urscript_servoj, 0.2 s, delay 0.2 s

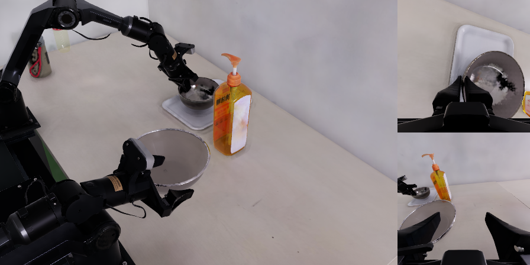R joints 13 2 0 -5 20 13, 180 -292 167, 95 3 -32, -1 -99 -12, 102. L joints -17 128 -95 8 37 -38, 505 128 55, 43 -7 -90, 18 -97 16, 9. Camera -127 -798 763, 46 62 -63, 81 -59 1
servoj([0.2210, 0.0338, 0.0005, -0.0870, 0.3535, 0.2246]) # right
rq_move(0) # right
servoj([-0.3023, 2.2262, -1.6600, 0.1407, 0.6418, -0.6667]) # left
rq_move(233) # left

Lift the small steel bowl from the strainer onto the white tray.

servoj([-0.3043, 2.2336, -1.6572, 0.1414, 0.6415, -0.6651]) # left
rq_move(175) # left
